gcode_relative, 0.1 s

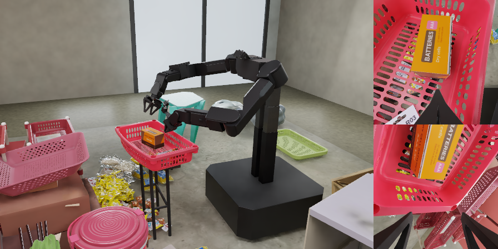R 589 -214 169, 50 18 -85, 64 58 50, 69. L 534 -32 104, 34 -58 -74, -87 -49 -1, 0. Camera 1013 1695 797, -31 -89 -34, -94 33 0

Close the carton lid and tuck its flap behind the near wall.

T1 G91 G1 X0.0 Y0.0 Z0.0 A0.0 B0.0 C0.0 S69.7
T2 G91 G1 X7.2 Y1.7 Z-12.5 A0.0 B0.1 C0.4 S0.0
